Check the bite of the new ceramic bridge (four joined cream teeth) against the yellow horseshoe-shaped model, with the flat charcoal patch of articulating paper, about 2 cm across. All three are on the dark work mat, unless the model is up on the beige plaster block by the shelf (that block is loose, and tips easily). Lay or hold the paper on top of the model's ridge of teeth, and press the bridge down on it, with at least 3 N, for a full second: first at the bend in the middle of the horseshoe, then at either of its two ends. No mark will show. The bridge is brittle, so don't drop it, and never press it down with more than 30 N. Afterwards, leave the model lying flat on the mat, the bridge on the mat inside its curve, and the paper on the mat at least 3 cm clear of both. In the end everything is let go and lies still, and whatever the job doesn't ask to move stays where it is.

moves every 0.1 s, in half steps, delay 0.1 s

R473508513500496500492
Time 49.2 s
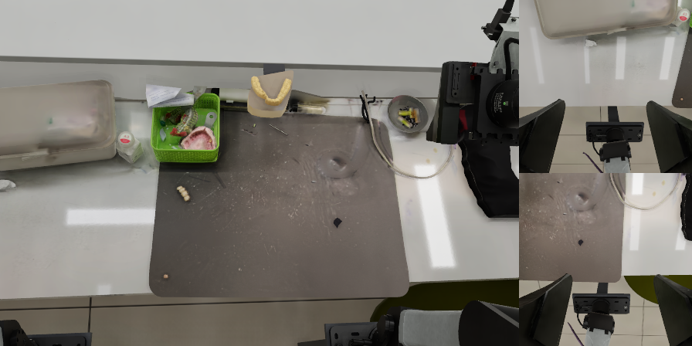C567 R581636325497588548600502503087 L406635319499587549600499504087

R449514528502494500492
R426520541504490500495
R446514537504496500500
R450514544506500500491
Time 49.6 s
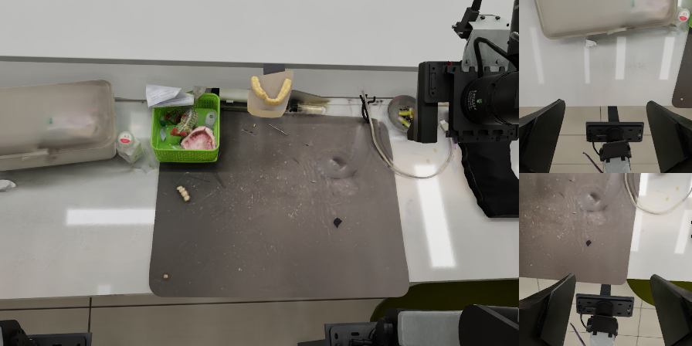C567 R572638327493588547599503510080 L406635319499587549600499504087

R446514547506500498491
R428518551506496498495
R446514543506498500500
R448516544506500500492
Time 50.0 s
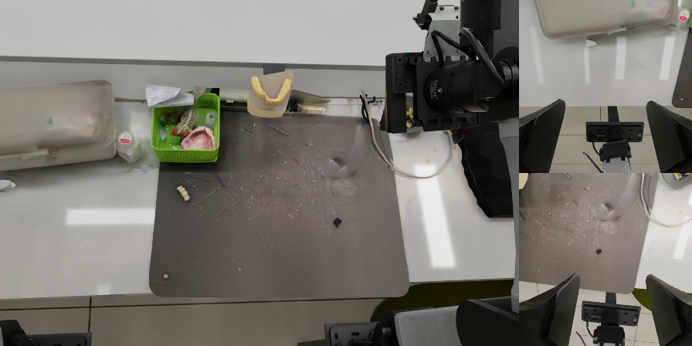C567 R562641332491588547599502514071 L406635319499587549600499504087

R444516545508500500492
R426518551508496500495
R444516543506498500500
R446514545506498500492
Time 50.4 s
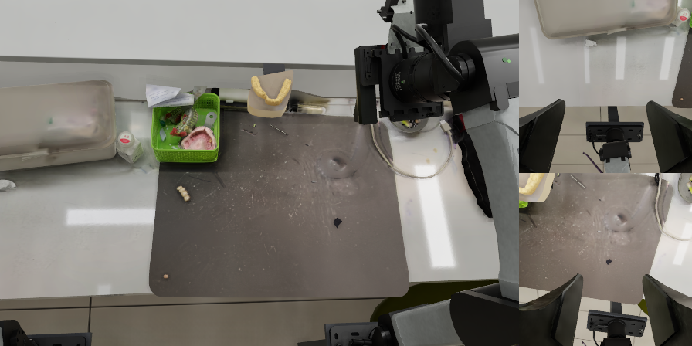C567 R553644337489587548598502518063 L406635319499587549600499504087

R442510547508498500492
R423510552510494500495
R438500547512496501500
R440496549514498503491
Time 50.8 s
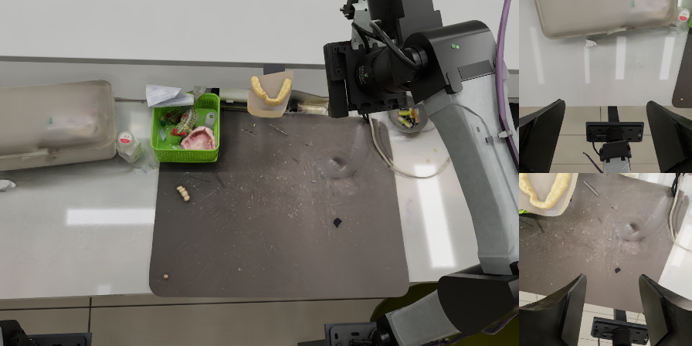C567 R544649342488588546597501523056 L406635319499587549600499504087

R438494551514498503491
R423498558514496503495
R436498547512496503500
R436502545512496503492
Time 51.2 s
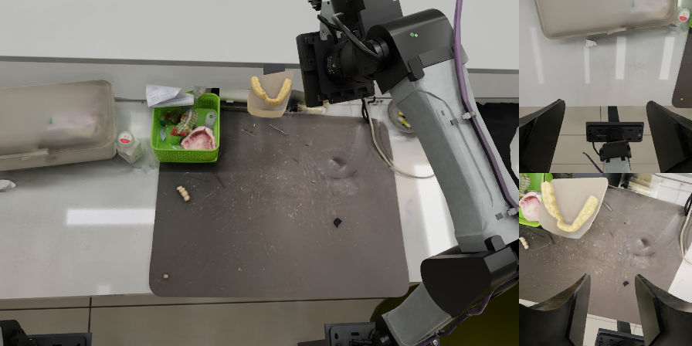C567 R534651347486587547596501526047 L406635319499587549600499504087

R436500547512496503492
R423498554514494503495
R436498547512496503500
R444500539510496502492
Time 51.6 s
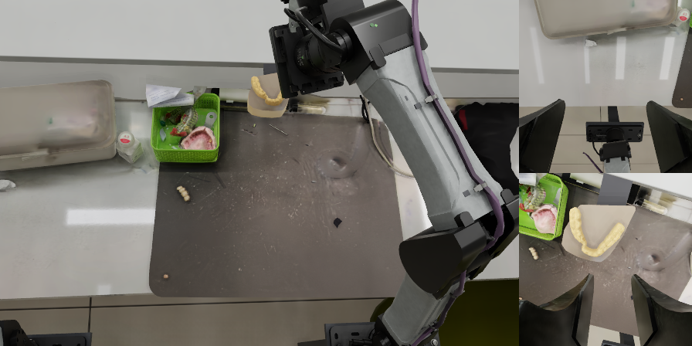C567 R524654353484586548595500531040 L406635319499587549600499504087

R454496534508498502492
R454492534510498502495
R459496528508498502500
R465500522
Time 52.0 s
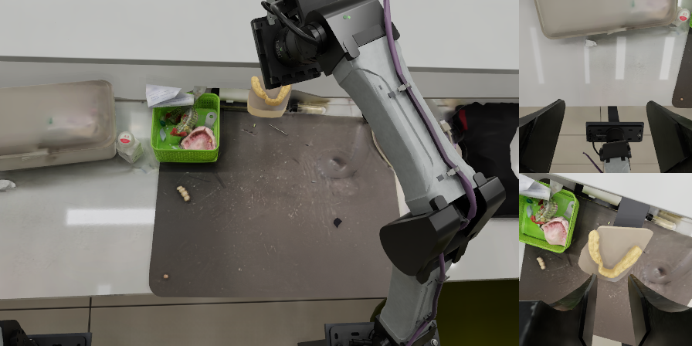C567 R518655357482585549594500533033 L406635319499587549600499504087

R471498521
R473496519
R475496515506500500500
R475498513
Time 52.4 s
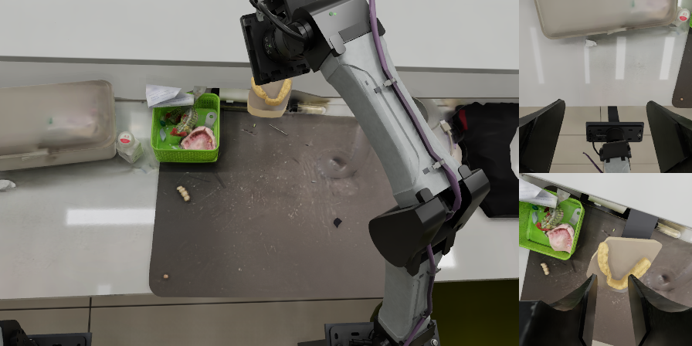C567 R514656360481584550594501534033 L406635319499587549600499504087

R475500513
R479498513
R486498509
R492496504
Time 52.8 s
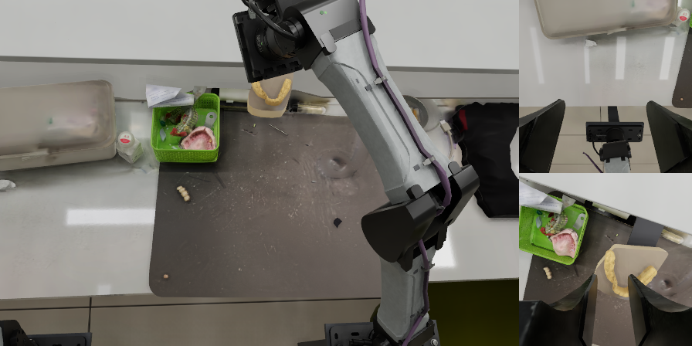C567 R511656361481584551594500535033 L406635319499587549600499504087

R494496502
R494496502
R494498502
R496498502
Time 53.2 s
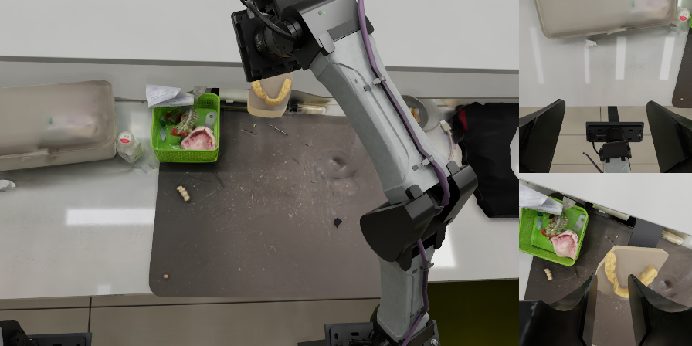C567 R511656361481583552594500534033 L406635319499587549600499504087

hold
R502504498
R502504496
R502502496
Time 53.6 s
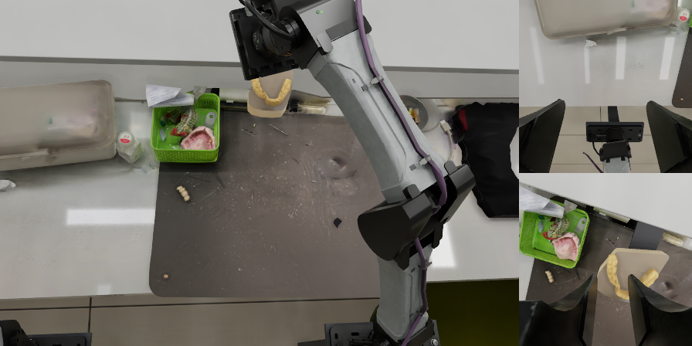C567 R510656362481583553594500534033 L406635319499587549600499504087

R502502496
hold
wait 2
R500516500
R500528502
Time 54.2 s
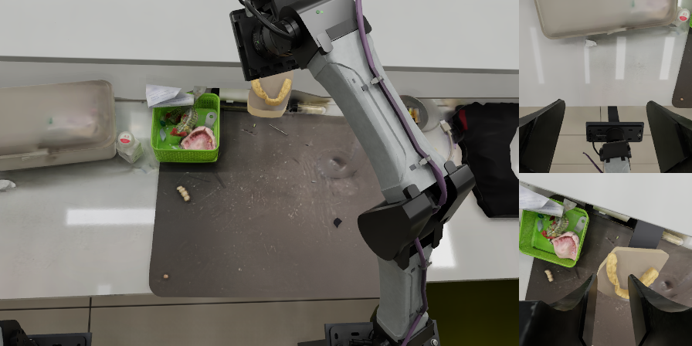C567 R511656361482583552594500534033 L406635319499587549600499504087

R498534504
R496508510506498504500
R491488516512498509500
R491482516514498509500
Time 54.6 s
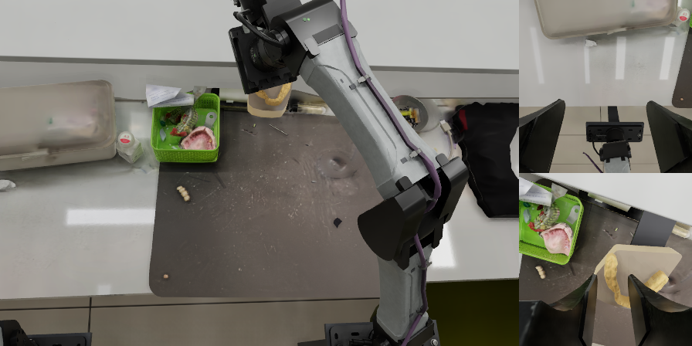C567 R511665360485587547594498534033 L406635319499587549600499504087

R493486512514498509500
R496486510512498509500
R496484508512498509500
R496490508512498507500
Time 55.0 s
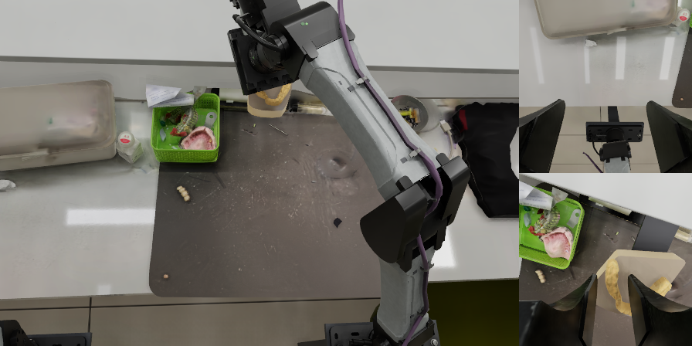C567 R511666361484586548594498534033 L406635319499587549600499504087

R496490508510498506500
R498490506508498506500
R498490506506498504500
R498492504506498504500
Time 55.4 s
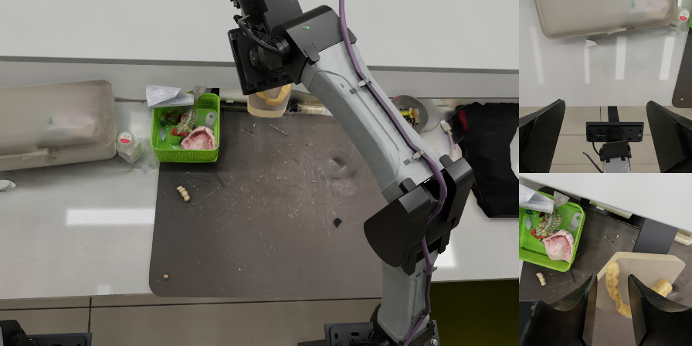C567 R511666361483585550594499534033 L406635319499587549600499504087

R498492504506498504500
R498492504506498504500
R498492502
R498492502
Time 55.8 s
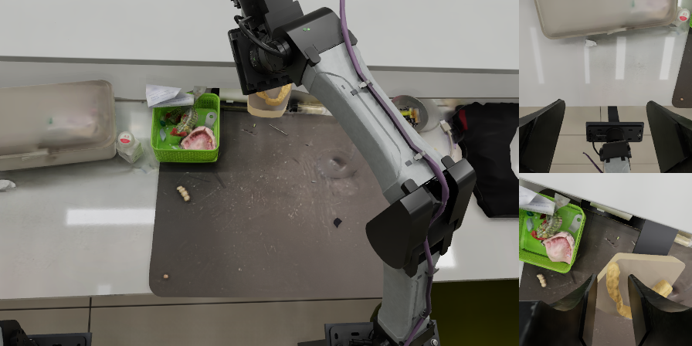C567 R511666362482584551594499534033 L406635319499587549600499504087

R500492502
R500492500
R502492500
R502492500
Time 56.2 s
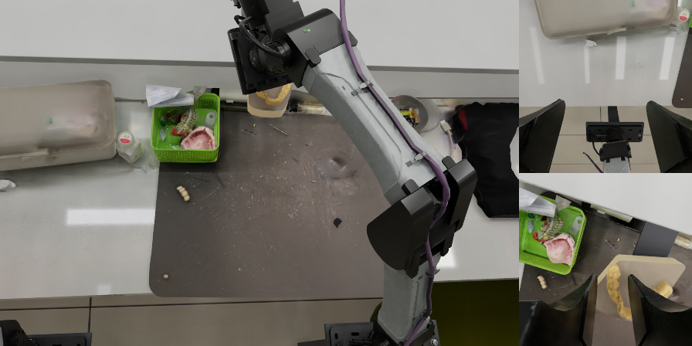C567 R510666362482584552594499534033 L406635319499587549600499504087

R502492500
R502492500
R500494500
R500492498
R500492498
R500490500
R500492500500500500492
R500494500500500500492
R500494500500500500484
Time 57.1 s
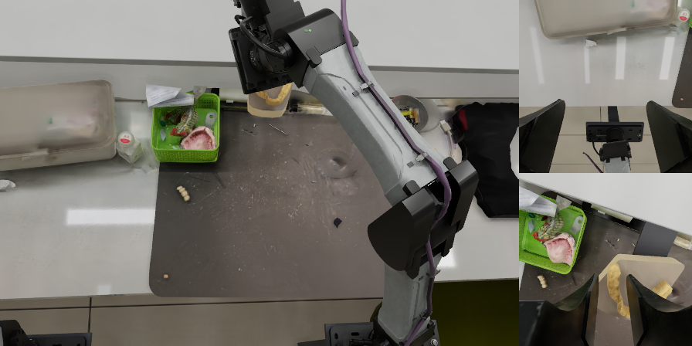C567 R510666362482584552594499534027 L406635319499587549600499504087

R500494500500500500484
R500494500500500500486
R500494500500500500490
R500496500500500500495
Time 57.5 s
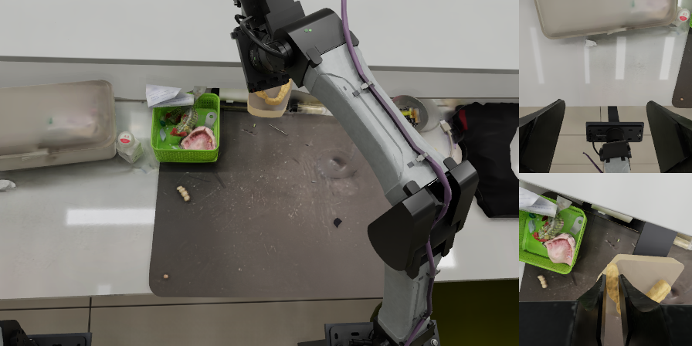C567 R510665362481583552594499534013 L406635319499587549600499504087

R500502498498500500495
R500504498498500500495
hold
hold
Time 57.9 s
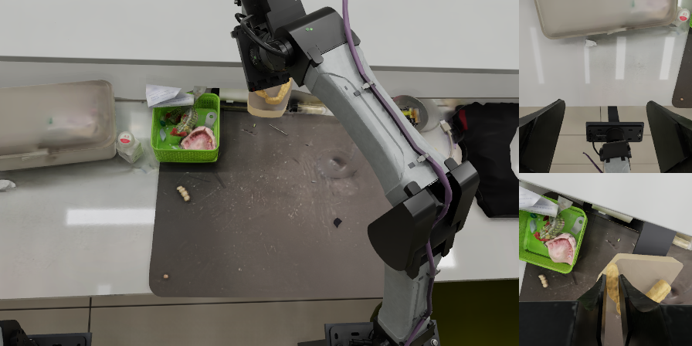C567 R510665362481583552594500535013 L406635319499587549600499504087

hold
R500486500
R500468500
R493458478500510500490
R488470451496520498490
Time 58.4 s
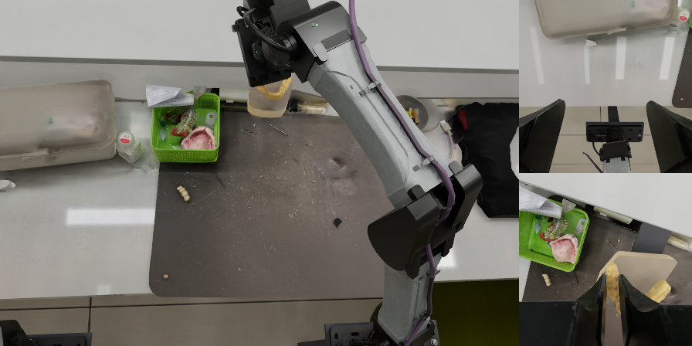C567 R510659362479581554594501535013 L406635319499587549600499504087

R486504421490530494490
R480508405492538494490
R488504405496544496490
R496510412500550496490
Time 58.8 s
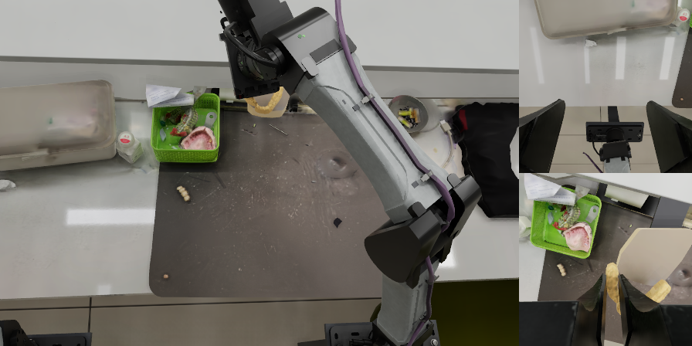C567 R505657351484584553596501527013 L406635319499587549600499504087

R502522420502556496490
R505530432500552494490
R505544436502552494490
R507552440502554494490
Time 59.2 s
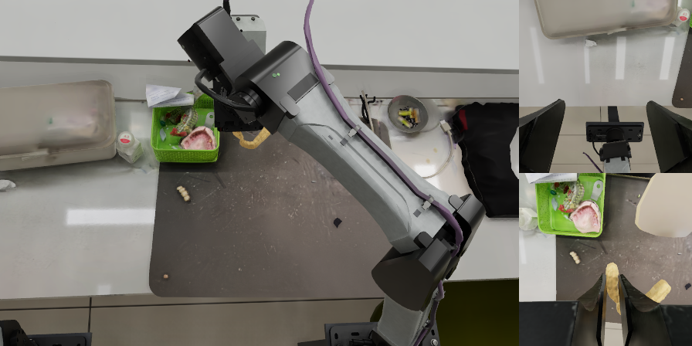C567 R501659338494584554600502508013 L406635319499587549600499504087

R509556440504552492490
R507560446506550494490
R510568450506550494490
R512576453506550494490
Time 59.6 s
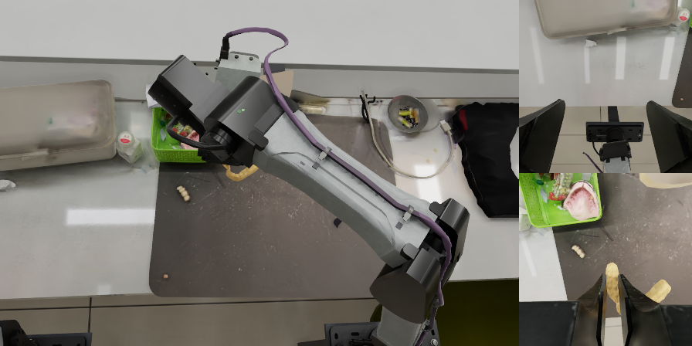C567 R499667328506585552599500488013 L406635319499587549600499504087

R513552471508540494490
R511556471508538494490
R512568469506540492490
R512590457505544488490
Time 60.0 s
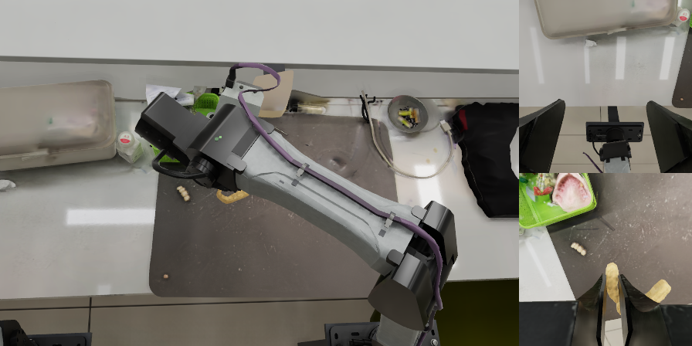C567 R497674322513585551596503471013 L406635319499587549600499504087

R510600452503544486490
R512610451503546484490
R518614451501546482490
R522614453501546482490
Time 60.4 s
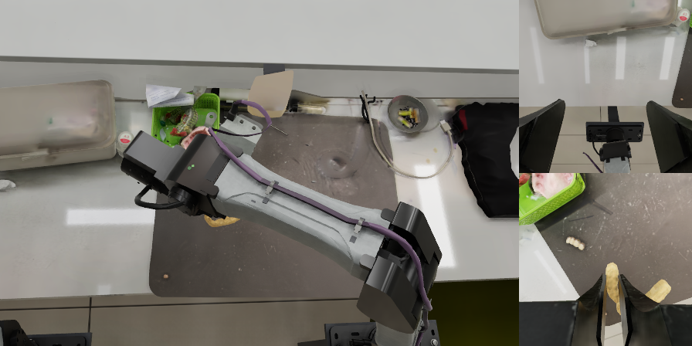C567 R494684315520585548588505454013 L406635319499587549600499504087

R524610457503542482490
R526604459501538480490
R529582469501528482490
R531574477501520482490
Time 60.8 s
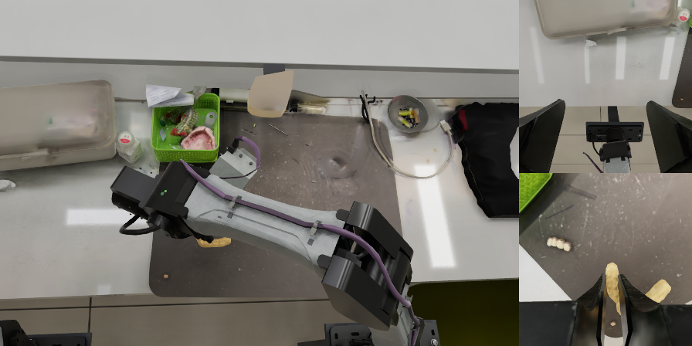C567 R492696309529585544579505438013 L406635319499587549600499504087

R535570482499512482490
R531574485499506482490
R527570485499504484490
R523564487499502484490
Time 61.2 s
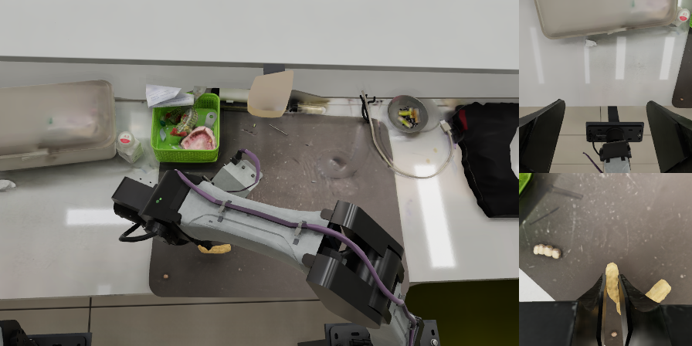C567 R494702308533585542575504434013 L406635319499587549600499504087

R521560489499502486490
R521558489499500486490
R525560487499500484490
R527560487499500484490
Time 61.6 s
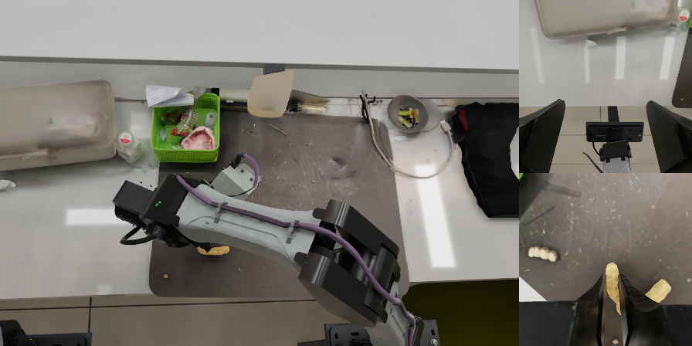C567 R493705308533585542574504433013 L406635319499587549600499504087

R527560487499500484490
R527556487499500484490
R527550487499500484490
R527544487499500484490
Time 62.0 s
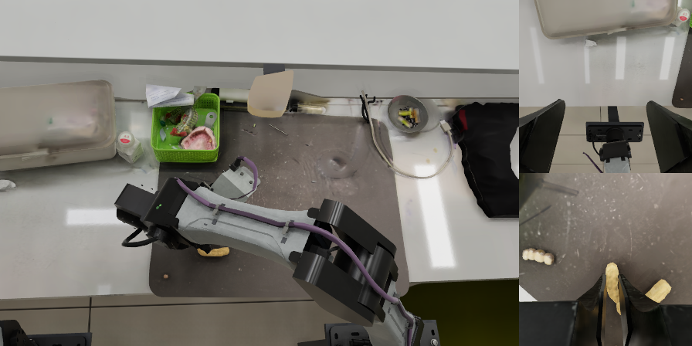C567 R493707308532585542574505433013 L406635319499587549600499504087

R529542485497500482490
R529542485497500482490
R529542485497500482490
R529534487499500484490
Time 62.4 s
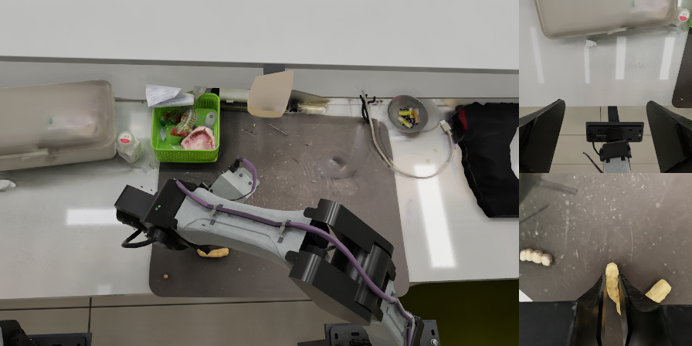C567 R494710308534584542575503433013 L406635319499587549600499504087

R520518495500500490490
R520518495498502490490
R520516495496502490490
R520516495496502492490
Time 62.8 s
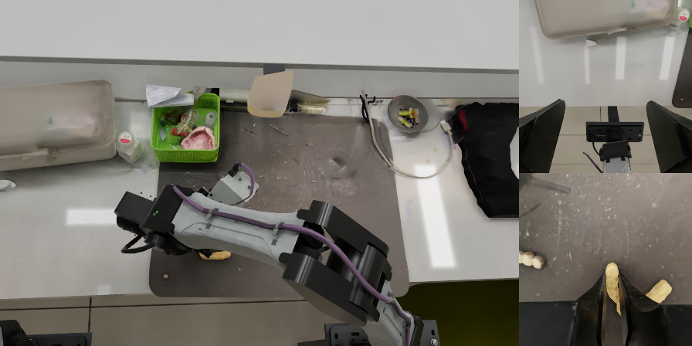C567 R494711307535583543575503434013 L406635319499587549600499504087

R520516495496502492490
R520516495496502492490
R520516495496502492490
R520516495496502492490
R520516495496502492490
R520516495496500492490
R512508497496500492490
R504498498494500492490
R504498498494500492516
R504498498496500492516
R504498498496500494513
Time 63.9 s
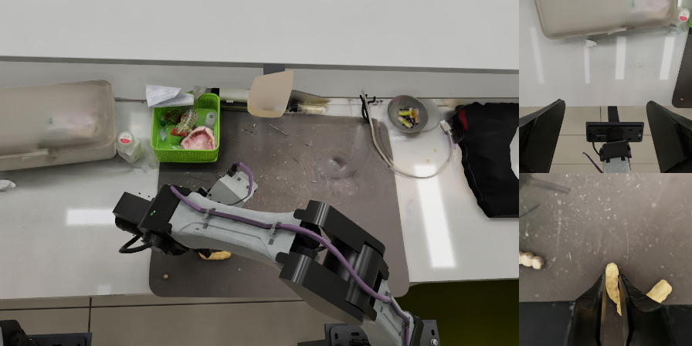C567 R494711308536583543575502433020 L406635319499587549600499504087

R508496494494500494500
R508496494494500494500
R508496494494500494500
R512486495494500494500 L504518498496516504495
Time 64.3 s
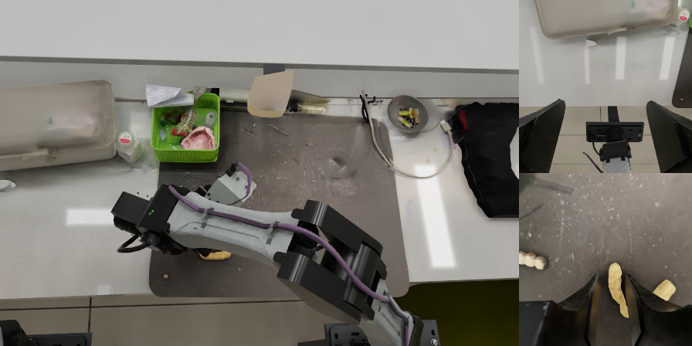C567 R493711308536583543574502433027 L406635319499587549600499504087

R514476493496500496500 L510536496492532508495
R514466495 L514552495489544512492
R506456500 L516548497491552514495
R502448502 L522542501495558514492
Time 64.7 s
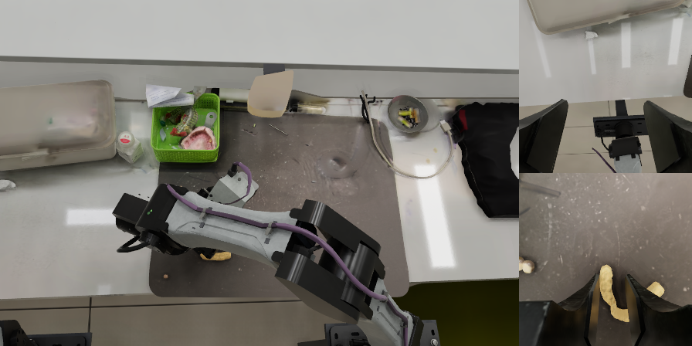C567 R496711306541582541574496433027 L406643318502591541600502493080

R498440504504500508500 L524536501497560512495
R504426508499498514500 L524538499497562512492
R509412512495496522500 L524538499497562512494
R533412518489494527500 L522534499500556510491
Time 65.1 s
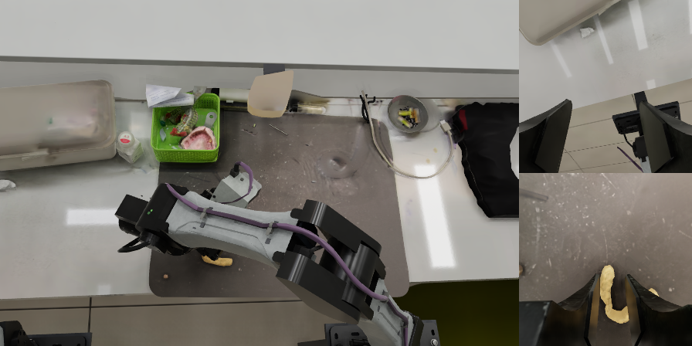C567 R499709305543581539574492434027 L408652317506595532594506466070

R563426521487494529500 L520526499500550508494
R577446522485492529500 L518522499502546506500
R537462520493490528500 L516510501504534504500
R525468523494488532500 L516514499502532504495
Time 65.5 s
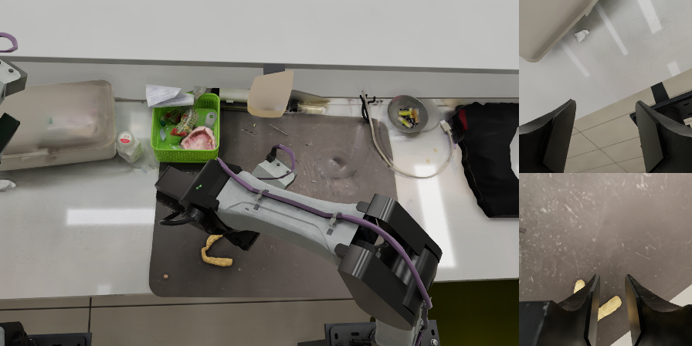C567 R513701306540587529574488434027 L410659317508596526584508446063

R527470525494486536500 L518516497500534504495
R549468526492488536500 L518522495498538506500
R529464531498490534500 L514514495498530504500
R525468531500488534500 L512516497498530504495
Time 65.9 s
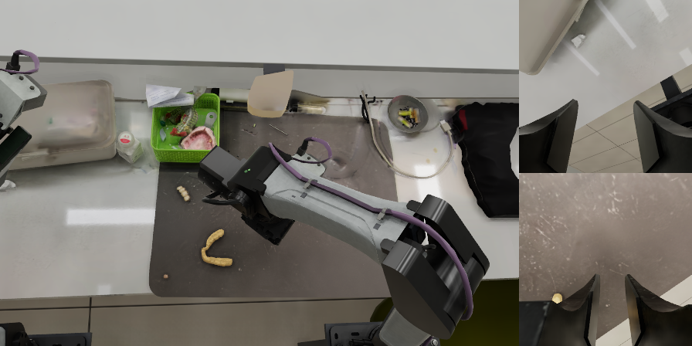C567 R524701306534592520576486436027 L412663316509597522575508434059

R531478529498484534500 L512520497498532506494
R551480528494486536500 L514530495494538508500
R532476534502488532500 L512522495496530506500
R528478533504486532500 L508520496496530508495
